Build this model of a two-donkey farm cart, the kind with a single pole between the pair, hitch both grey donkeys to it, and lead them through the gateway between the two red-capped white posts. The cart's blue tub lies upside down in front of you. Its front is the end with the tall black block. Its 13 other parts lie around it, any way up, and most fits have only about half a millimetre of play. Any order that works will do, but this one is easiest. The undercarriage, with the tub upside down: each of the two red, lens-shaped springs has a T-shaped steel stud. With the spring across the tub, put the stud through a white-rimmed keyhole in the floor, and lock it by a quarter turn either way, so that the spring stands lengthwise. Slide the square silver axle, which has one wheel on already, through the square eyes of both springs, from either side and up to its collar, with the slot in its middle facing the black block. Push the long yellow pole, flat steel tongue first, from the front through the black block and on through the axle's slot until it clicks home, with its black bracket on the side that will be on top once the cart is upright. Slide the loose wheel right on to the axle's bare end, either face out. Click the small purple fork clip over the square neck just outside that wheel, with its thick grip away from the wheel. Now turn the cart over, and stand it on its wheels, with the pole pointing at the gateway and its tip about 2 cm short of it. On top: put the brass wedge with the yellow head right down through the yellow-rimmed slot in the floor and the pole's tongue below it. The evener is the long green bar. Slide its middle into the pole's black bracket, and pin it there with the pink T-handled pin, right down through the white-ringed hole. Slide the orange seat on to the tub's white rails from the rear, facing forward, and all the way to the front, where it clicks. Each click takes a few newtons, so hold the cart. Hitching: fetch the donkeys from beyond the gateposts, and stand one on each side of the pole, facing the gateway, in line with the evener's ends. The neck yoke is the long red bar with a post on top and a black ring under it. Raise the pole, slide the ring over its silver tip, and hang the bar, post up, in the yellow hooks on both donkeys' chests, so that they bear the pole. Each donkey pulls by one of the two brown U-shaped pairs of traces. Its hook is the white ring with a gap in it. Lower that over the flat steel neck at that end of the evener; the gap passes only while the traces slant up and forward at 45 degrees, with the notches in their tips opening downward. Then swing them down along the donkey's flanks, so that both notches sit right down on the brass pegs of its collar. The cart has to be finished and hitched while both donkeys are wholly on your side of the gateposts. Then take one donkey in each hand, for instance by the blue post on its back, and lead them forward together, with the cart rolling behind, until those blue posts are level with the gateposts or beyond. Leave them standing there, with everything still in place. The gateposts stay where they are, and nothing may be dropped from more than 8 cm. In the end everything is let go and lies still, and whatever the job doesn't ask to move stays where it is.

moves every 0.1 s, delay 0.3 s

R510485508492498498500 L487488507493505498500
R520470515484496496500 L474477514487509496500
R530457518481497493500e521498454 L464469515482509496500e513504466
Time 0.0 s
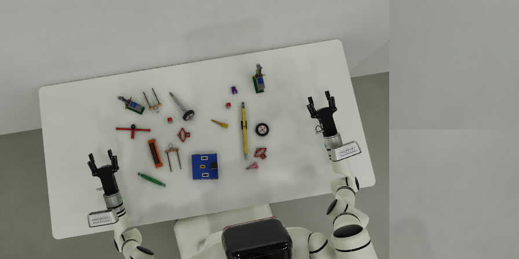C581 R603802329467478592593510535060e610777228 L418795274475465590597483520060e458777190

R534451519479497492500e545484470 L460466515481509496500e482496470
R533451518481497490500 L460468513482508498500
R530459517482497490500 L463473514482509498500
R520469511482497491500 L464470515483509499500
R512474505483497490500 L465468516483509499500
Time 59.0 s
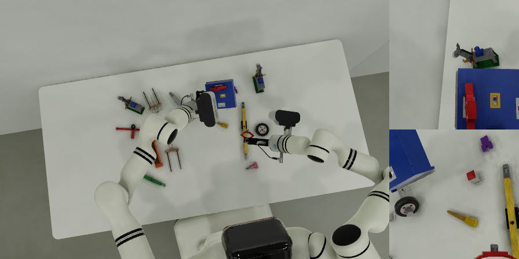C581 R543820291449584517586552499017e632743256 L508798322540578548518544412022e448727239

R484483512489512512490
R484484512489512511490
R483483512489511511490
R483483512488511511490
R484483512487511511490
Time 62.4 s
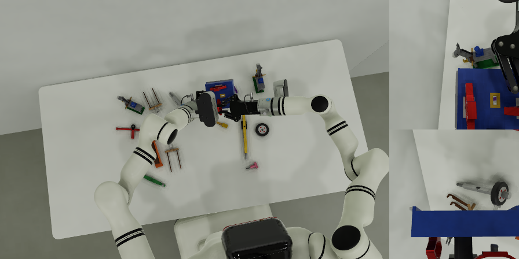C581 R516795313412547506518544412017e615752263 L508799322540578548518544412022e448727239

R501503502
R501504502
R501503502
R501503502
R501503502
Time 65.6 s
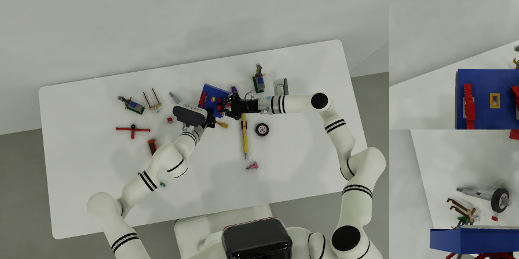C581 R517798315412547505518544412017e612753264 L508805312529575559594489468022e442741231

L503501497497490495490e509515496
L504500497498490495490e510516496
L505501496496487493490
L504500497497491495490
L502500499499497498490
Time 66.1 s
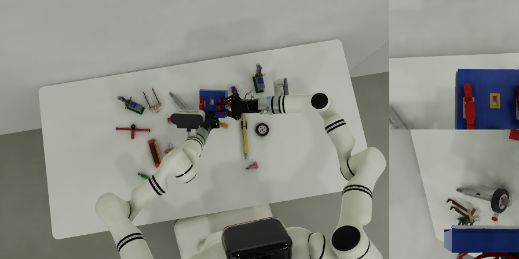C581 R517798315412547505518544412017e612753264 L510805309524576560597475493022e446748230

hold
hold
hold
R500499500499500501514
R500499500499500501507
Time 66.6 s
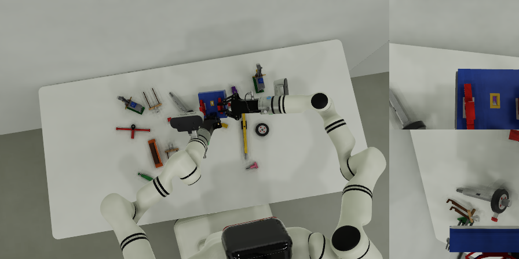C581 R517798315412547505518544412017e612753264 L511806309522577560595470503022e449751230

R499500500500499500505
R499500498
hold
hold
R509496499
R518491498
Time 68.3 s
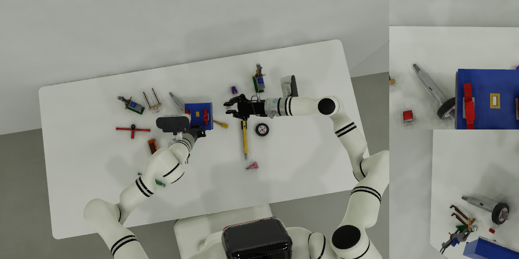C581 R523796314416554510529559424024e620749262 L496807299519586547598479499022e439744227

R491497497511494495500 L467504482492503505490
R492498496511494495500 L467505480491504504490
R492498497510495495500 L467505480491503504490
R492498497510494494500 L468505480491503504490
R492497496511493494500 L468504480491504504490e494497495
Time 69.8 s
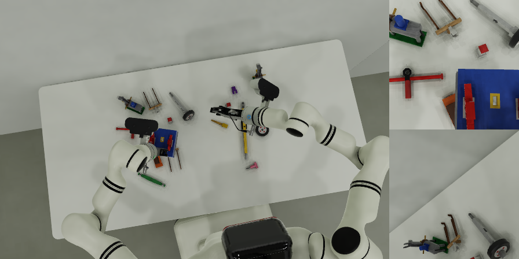C581 R513799311436573524572568487024e614739270 L465812279510598516599492487022e429737221

R489526494511489489500
R489526494511488489500
R490526495510488488500
R489526495510488488500
R488525495510488488500
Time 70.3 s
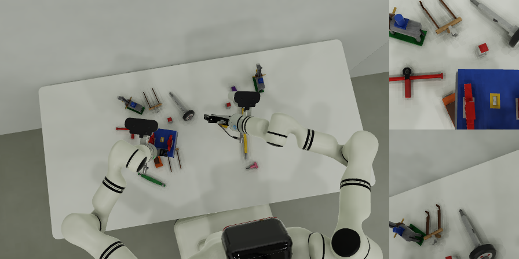C581 R508811309446579529584552516024e604741272 L465812279510598516599492487022e429737221

R489526494509488488500
R489526494509488487500
R493515496505493492500
R493512495503493494500
R495515498504492492500
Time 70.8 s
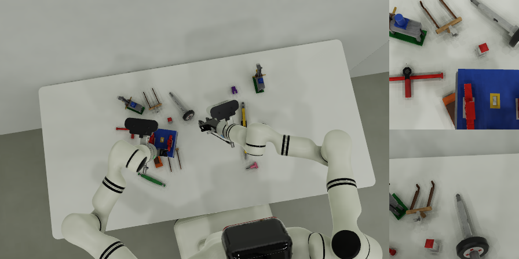C581 R504825308457584534586527542024e591743273 L465812279510598516599492487022e429737221

R492516494504492492500
R494508496502496496500
R496507497502497497500
R497508499502496496500
R495508496502496496500
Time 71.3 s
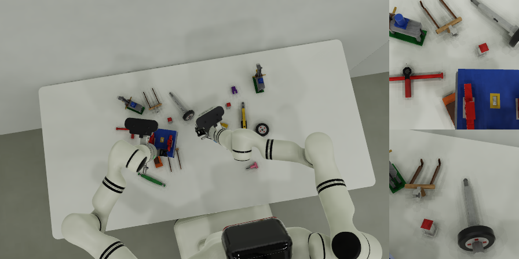C581 R501833306463586536583512555024e581745271 L465812279510598516599492487022e429737221

R495506497501497497500
R496506497501497497500
R497506498501497497500
R497506497502496496500
R497504497501498498500
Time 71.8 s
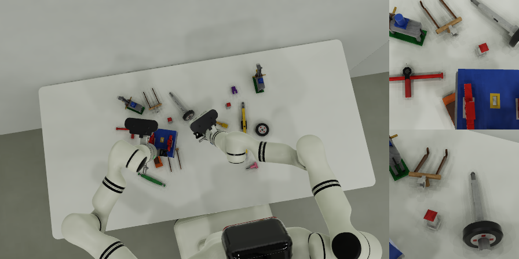C581 R500837306467587537580505560024e576745270 L465812279510598516599492487022e429737221

R498501497
hold
hold
hold
hold
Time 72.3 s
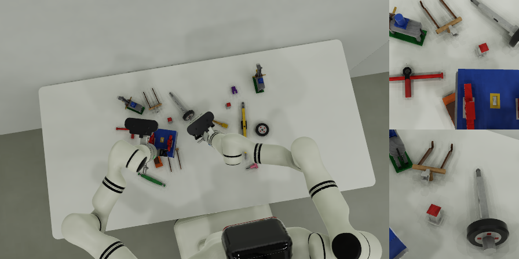C581 R499839306468587538578501563024e573746269 L465812279510598516599492487022e429737221

R493498507
R488497513
R486495514
R488497510499501501500
R492498506
R495502502
R496506502
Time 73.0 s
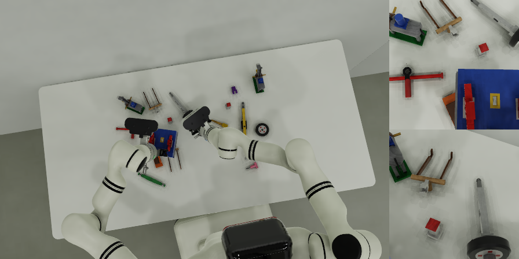C581 R496838310469587538578501563024e569745268 L465812279510598516599492487022e429737221

R496506502
R495506502
R496505501
R496504501
R496504501
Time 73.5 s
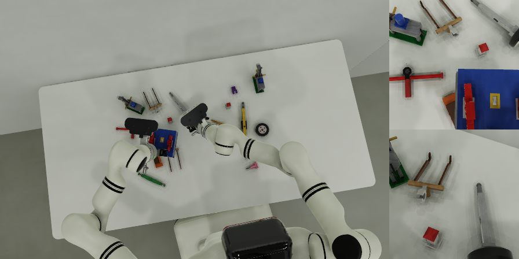C581 R494840313468587538578501562024e565746266 L465812279510598516599492487022e429737221

R497503500500500501477
R498501499500500501477
R500500499500500500487e498496501
R501500500500500500487e498495501
R500500500500499499487
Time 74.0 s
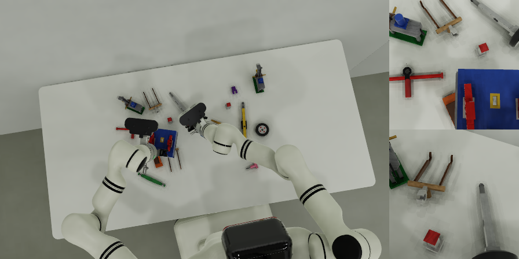C581 R492842313468587538578502562014e562747264 L465812279510598516599492487022e429737221

hold
hold
hold
hold
hold
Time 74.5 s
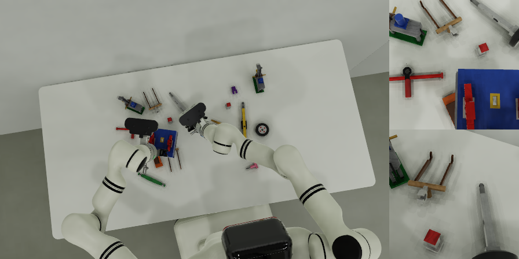C581 R492842313468587538578502563014e562746264 L465812279510598516599492487022e429737221

hold
hold
hold
R502487501 L506500514
R503474502500499500490 L511500528
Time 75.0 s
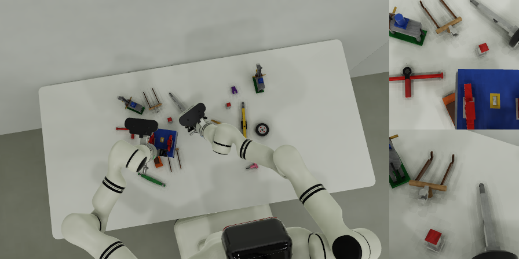C581 R492842313468587537578502563014e562745264 L465812279510598516599492487022e430737222

R501473505501497501490 L514498529
R507474508500492501490 L514498529
R513472509500486500490 L514499532
R514476512500490501490 L515498528
R513476510500489502490 L511498514
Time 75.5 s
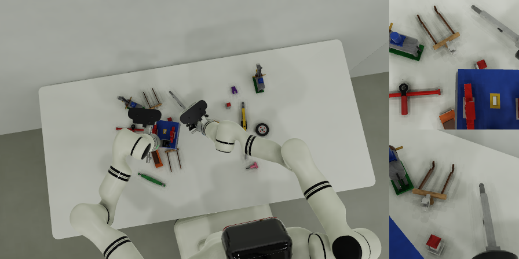C581 R493834313467587536575502566014e567741269 L467812288510598515599492488022e435736228

R515473509500485502490 L505499503
R514478511501491501490 L502500500
R516480501501490502490
R519477490501483502490
R518483497500491502490
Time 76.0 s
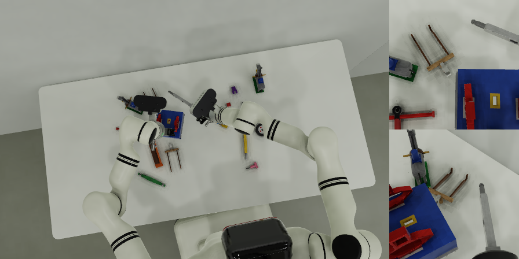C581 R501821318458587527556501583014e581734275 L471812296510598516599492487022e443734234

R516490490501493502490
R517490477502489502490
R523489475502488502490
R514492487501493502490
R512493489501495502490
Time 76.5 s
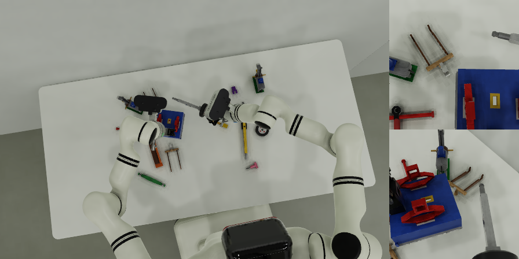C581 R509814313451585519537501593014e595730277 L471812296510598516599492487022e443734234

R511492486501493502490
R513493486501493502490
R511494489501495502490
R508494491501496502490
R506495493501496502490
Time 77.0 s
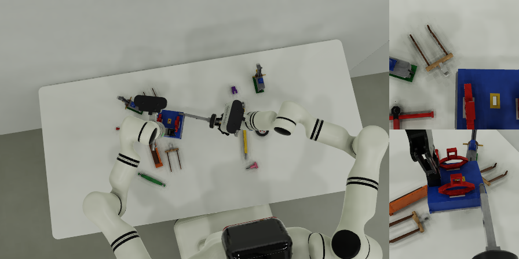C581 R517810304447584512523500597014e608729275 L471812296510598516599492487022e443734234

R504496495501497501490
R499497497
R494497498501498501490
R492497498501497501490
R491497498
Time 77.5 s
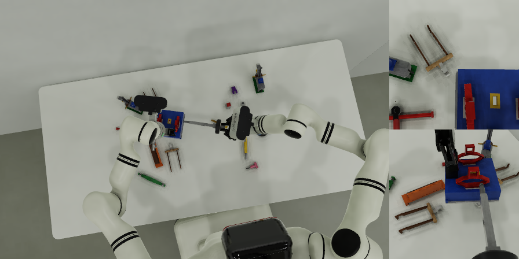C581 R521808299445583509516499599014e614728273 L471812296510598516599492487022e443734234

R493497499501499502490
R496498500
R498499500
R498498500
R498498500
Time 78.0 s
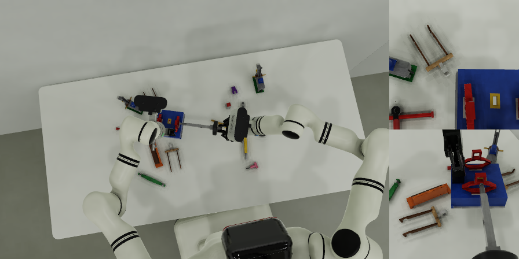C581 R518808298444582509513499599014e613728273 L471812296510598516599492487022e443734234

R499499501
hold
hold
hold
hold
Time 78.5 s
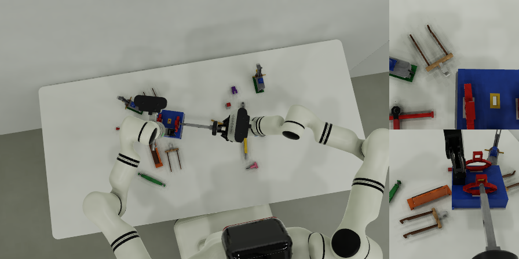C581 R518808298443582509513498599014e613729273 L471812296510598516599492487022e443734234

R498500500
R497501500499500499490
R494501501
R493501501
R491501500
R490502500
R488501501
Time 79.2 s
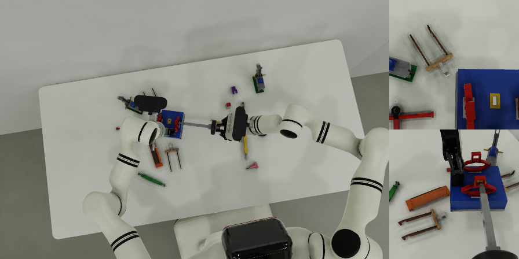C581 R516808299444582508513499599014e611729274 L471812296510598516599492487022e443734234

R487501501
R485502501
R485502501
R489501501
R491501501
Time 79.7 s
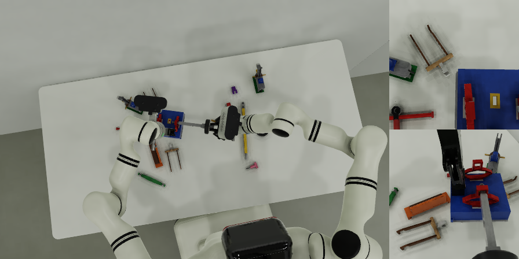C581 R511808299443582508513499599014e606730275 L471812296510598516599492487022e443734234

R492501501
R492501500
R493501500
R493501500
R493501501
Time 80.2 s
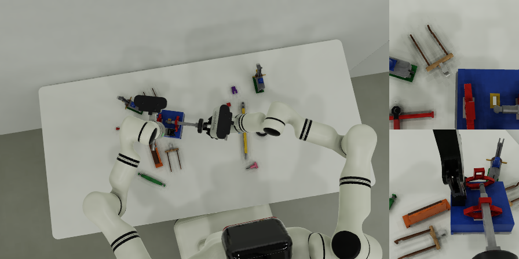C581 R505809300443582508513499599014e600731276 L471812296510598516599492487022e443734234

R495501500
R498500500
hold
hold
hold
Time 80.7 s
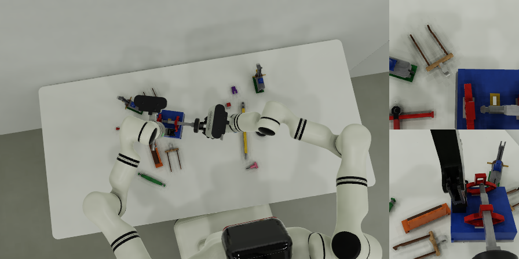C581 R502809300443582508513499599014e597731277 L471812296510598516599492487022e443734234

hold
R497500500
R493501500
R490501500
R489501501
R487501502
R486501501
R491501501
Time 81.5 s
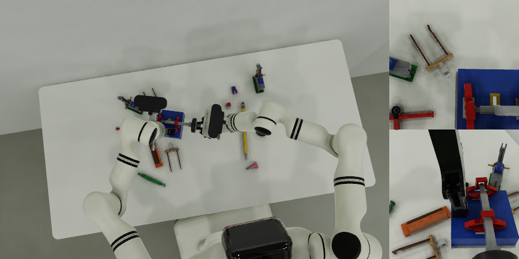C581 R499809301444582508513499599014e594731277 L471812296510598516599492487022e443734234

R493501500
R492501501
R494500500
R495500500
R494501501
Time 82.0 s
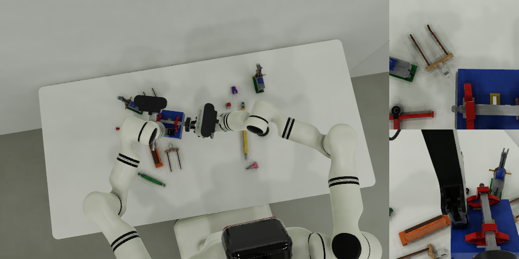C581 R494810301444582508513499599014e589732277 L471812296510598516599492487022e443734234

R493501501
R495500501
R495500500
R493499500
R495499500 L502500500
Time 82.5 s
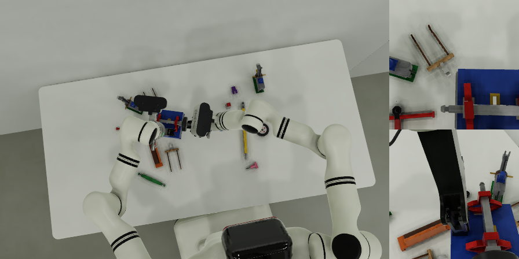C581 R492810302444582508513499599014e586732276 L471812296510598516599492487022e443734234

R497499500 L503499500
R497499500 L503499500
R497499500 L503500500
R498499500 L502500501
R498499500 L502499501
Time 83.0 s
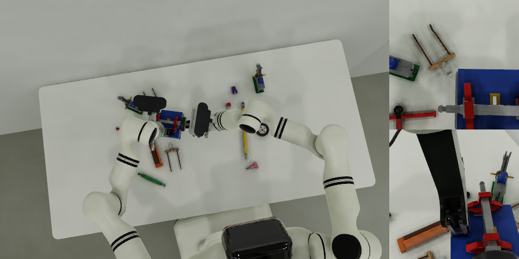C581 R490811302444583508513499599014e584732276 L470812296509598516599493487022e442734234

R498499500
R498499500
hold
R497499500
R496499500
R497499500
R498499500
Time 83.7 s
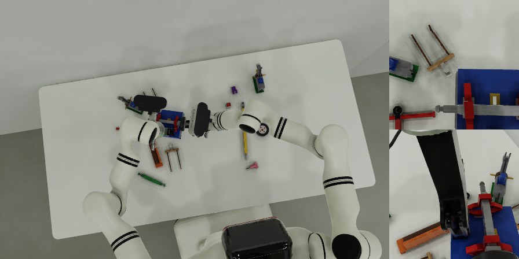C581 R490811302444582508513499599014e584732276 L471812296509598516599493487022e443734234

hold
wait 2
R499499500500500500514
R499500500500500500514
R500500500500500500512
hold
